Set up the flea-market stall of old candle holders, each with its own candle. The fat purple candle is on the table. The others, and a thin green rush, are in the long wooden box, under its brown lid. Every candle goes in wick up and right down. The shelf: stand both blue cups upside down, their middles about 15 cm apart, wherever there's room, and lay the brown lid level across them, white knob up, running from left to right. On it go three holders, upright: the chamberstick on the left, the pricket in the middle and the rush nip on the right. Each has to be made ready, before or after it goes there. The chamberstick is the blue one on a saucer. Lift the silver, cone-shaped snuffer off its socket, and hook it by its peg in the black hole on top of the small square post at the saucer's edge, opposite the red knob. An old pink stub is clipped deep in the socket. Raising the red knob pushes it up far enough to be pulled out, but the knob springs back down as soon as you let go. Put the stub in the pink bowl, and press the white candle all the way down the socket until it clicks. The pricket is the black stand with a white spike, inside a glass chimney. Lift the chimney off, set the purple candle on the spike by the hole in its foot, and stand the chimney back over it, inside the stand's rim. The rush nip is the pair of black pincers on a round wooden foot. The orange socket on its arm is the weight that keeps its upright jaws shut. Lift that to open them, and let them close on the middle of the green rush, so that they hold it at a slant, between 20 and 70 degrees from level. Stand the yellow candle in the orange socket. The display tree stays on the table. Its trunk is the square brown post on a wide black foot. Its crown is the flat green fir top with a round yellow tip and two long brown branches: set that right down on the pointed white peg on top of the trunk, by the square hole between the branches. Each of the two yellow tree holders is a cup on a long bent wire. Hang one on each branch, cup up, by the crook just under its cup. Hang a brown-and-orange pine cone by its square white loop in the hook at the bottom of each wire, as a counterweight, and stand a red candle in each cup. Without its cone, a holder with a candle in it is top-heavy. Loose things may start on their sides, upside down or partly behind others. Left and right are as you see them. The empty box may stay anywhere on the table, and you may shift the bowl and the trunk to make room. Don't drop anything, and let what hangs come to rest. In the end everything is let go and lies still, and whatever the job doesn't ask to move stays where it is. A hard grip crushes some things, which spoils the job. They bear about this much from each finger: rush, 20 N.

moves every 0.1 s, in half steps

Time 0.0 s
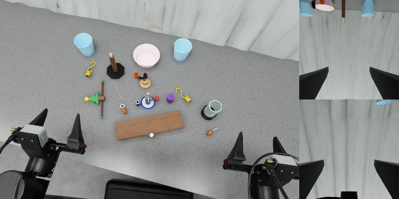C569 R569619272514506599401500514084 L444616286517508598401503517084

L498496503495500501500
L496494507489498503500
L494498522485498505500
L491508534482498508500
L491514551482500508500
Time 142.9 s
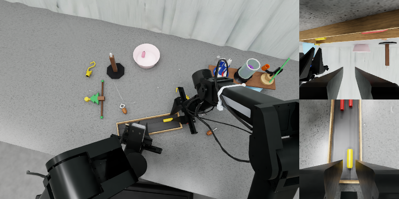C569 R521673298450586490480500598021 L495662291527534590404502528024

R506512501498504492500
R506504501500502493500
R505504499
R505504499
R507504500
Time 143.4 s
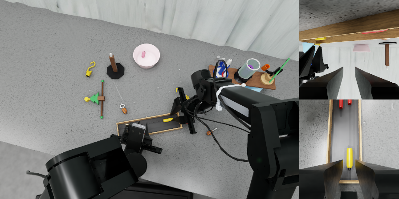C569 R522674298451587490481500598021 L495662291527534590404502528024

R505504499
hold
hold
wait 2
R498506499
R495514497
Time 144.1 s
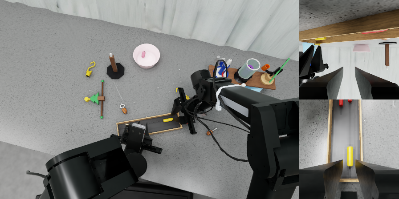C569 R522675298452587490481501598021 L495662291527534590404502528024

R494520499
R494524499
R496520500
R497518501
R497514501
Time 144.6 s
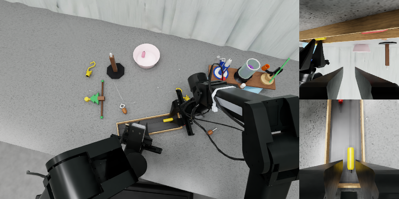C569 R521679298452587490481501598021 L495662291527534590404502528024

R497512501
R497508501
R499508502
R500504500502500501479
R500502500502500501479
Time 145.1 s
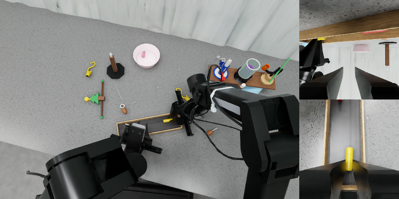C569 R520680298452587490481501598011 L495662291527534590404502528024

R500502500502500501489
R500502500500500500489
R502502501500500500489
hold
R500488500
R501476498
R501450498
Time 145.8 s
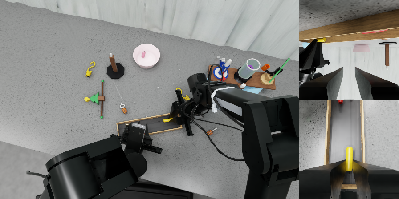C569 R520678298452587490481501598011 L495662291527534590404502528024

R500430500
R509404505513496498490
R520388509525490496490
R545386526549480487490
R567396539567474481490
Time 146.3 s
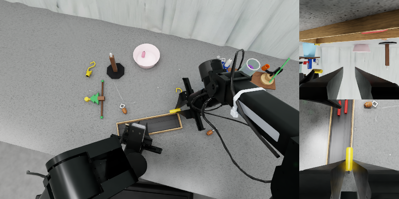C569 R526654301456590506473481594011 L495662291527534590404502528024

R585412557579470468490
R594418569584468459490
R602428576582470446490
R609434580579472437490
R612442582572478429490
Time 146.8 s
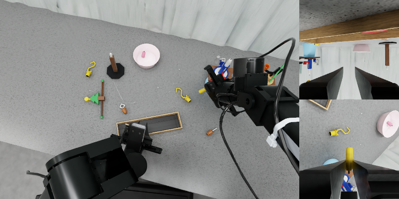C569 R549638315484583553440449562011 L495662291527534590404502528024

R617442582565482425490
R619446581557488422490
R623448579550494423490
R623458574540498428490
R622464569532502433490
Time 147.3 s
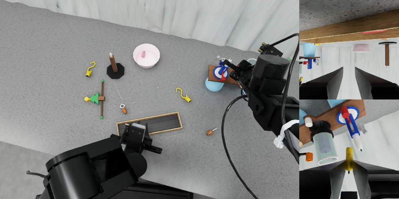C569 R578632331521558578413474543011 L495662291527534590404502528024

R614472559521502452490
R608476554515500470490
R600488540511498485490
R588504528507496492490
R567518512505494496490
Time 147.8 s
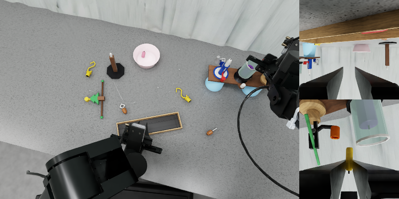C569 R602634339532550580411487544011 L495662291527534590404502528024

R551522500506494497490
R526518499506496497490
R510516503506496497490
R499502506506496497490
R500492507505496499490
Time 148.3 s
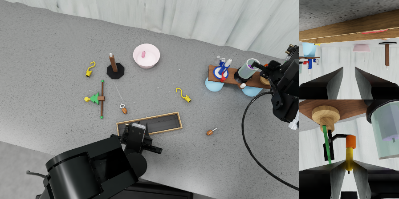C569 R608640338532549581411487543011 L495662291527534590404502528024

R499492506
R500492504
R500492504
R499492506
R500492504
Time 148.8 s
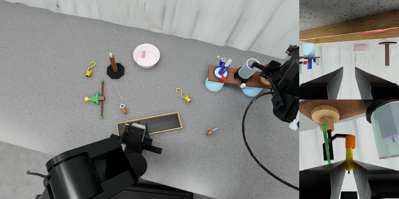C569 R607640338531549582410487542011 L495662291527534590404502528024

R500492504
R501494503
R502494504
R502496501
hold
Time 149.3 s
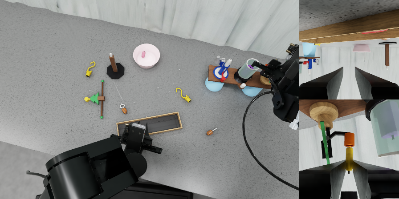C569 R607639338531548582410486541011 L495662291527534590404502528024

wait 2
R500502500
R500502500496500502490
R500506500
R499512502
R499516502
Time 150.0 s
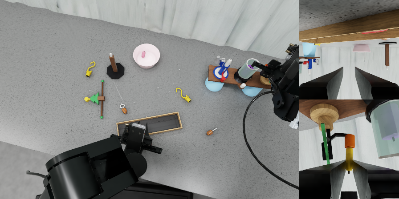C569 R607640338530549582410486541011 L495662291527534590404502528024

R498516503
R498512503
R497514501
R498512499
R498508499
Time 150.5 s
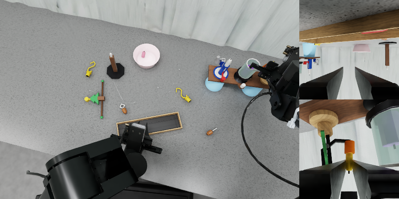C569 R607642339530549582410486541011 L495662291527534590404502528024

R499506502
R500506500
R498504499
hold
hold
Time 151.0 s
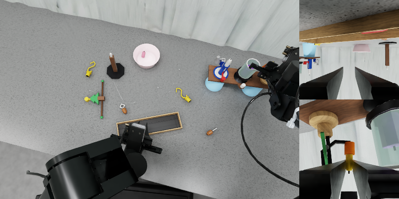C569 R607643339530549582410486541011 L495662291527534590404502528024

R500502500500502500514
R500502500500500500510
R500500500500500500506
L500500500
R494492487 L491490511
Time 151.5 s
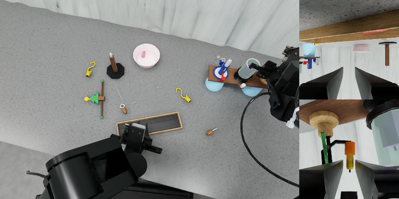C569 R607643338530549582410487541020 L495662291527534590404502528024

R490484473 L482480519
R489476471 L465484549499496502506
R489476471 L453494572498494503506
R493488480 L441504597495490504500
R496496491 L437510611495488504500
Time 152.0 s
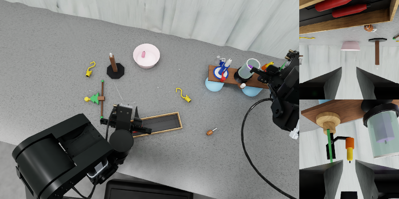C569 R605639333530548582410487541020 L484659308520535591402502520029

L436518618493486505500
L438524619491486507500
L442530615490486506500
L443534610491484504500
L454534594492486502500
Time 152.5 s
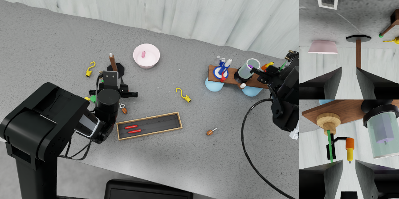C569 R605639332530549582410487541020 L469663337505539592400501505029

L463532578494488503500
L478528557495490501500
L486524543495494501500
L492518521
L494512506
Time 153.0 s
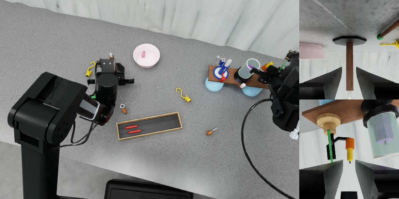C569 R605639332530549582410487541020 L464667348499542591400500499029

L500508500
L500508500
L500506500
L500508500
L500506500
hold
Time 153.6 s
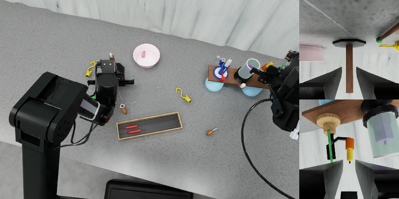C569 R605639332530549582410486541020 L464668348499543591400500499029

hold
hold
L498506515
L498514531
L499518534
L499516530
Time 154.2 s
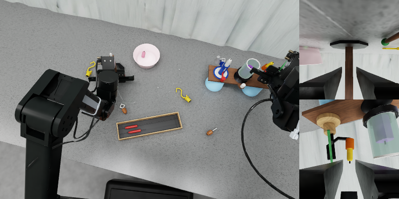C569 R605639332530549582410486541020 L464671354499542591400501498029

L501512522
L499508513
L499506506499500502471
L499502502499500502471
L500502500499500502485
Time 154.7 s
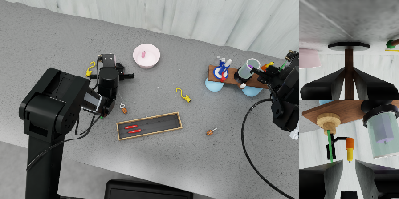C569 R605639332530549582410486541020 L464672356499542591400501498016

L500500500499500502485
L500488500499500502485
L500476500
L502452497500502500490
L508428498504506500490
L535426483508516498490
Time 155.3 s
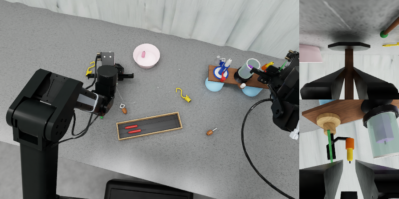C569 R605639332530549582410486541020 L464667354501546589400500501016

L559440467508526498490
L580472443507534500490
L589486434508538498490
L575496444511534497490
L558498460512528495490
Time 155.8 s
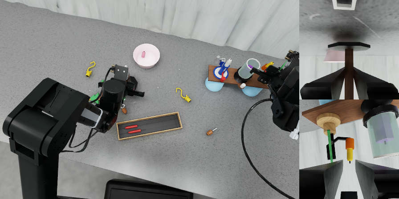C569 R605639332530549582410486541020 L480668338524548584404500527016

L532498484514516496490
L518504497511510497490
L510498506511506497490
L508494510509504496490
L506492510509502496490
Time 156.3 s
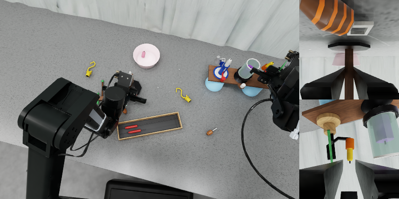C569 R605639332530549582410486541020 L483672336530545584406500533016

L503496506506500497490
L502498504
L502500504
L502496504
hold
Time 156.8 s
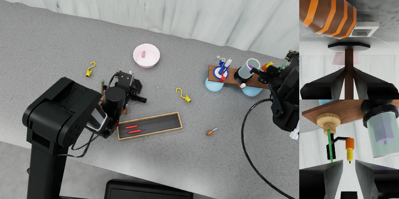C569 R605639332530549582410486541020 L484672337530543585406501533016

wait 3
L500498500502500501514
L499496502502500501513
L499496502502500501510
hold
L496494484
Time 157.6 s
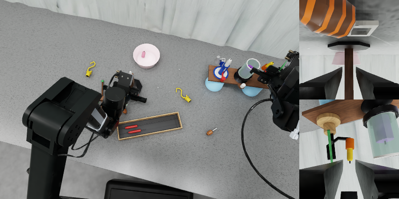C569 R605639332530549582410486541020 L484672336530543585406500533027

L490488469498500499500
L484476456498498496500
L483466450495494493500
L468472460477474480506
L453480473459458467506
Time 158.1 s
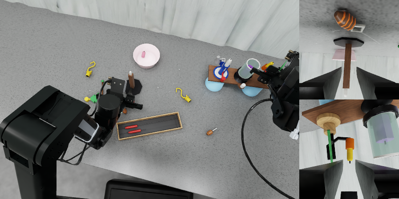C569 R605639332530549582410486541020 L479666327526548584404510524031

L436498479446446461500
L427510478440442460500
L421518477436440458500
L418518478434438454500
L415520476432434451500
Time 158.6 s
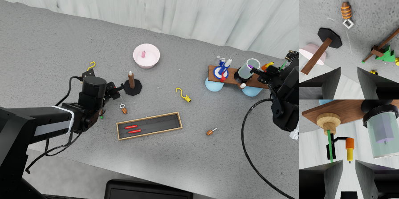C569 R605639332530549582410486541020 L461665324511576564415540467033

L416522474428432449500
L416524474426430445500
L416526474424426444500
L425532470425430447500
L437530470428434449500
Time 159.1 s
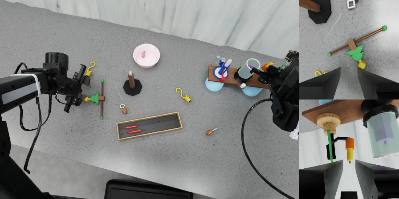C569 R605639332530549582410486541020 L440670323523594525469531410033

L458528473438444455500
L472524477446450461500
L491520481457464470500
L504518481466472478500
L506512482479484488500
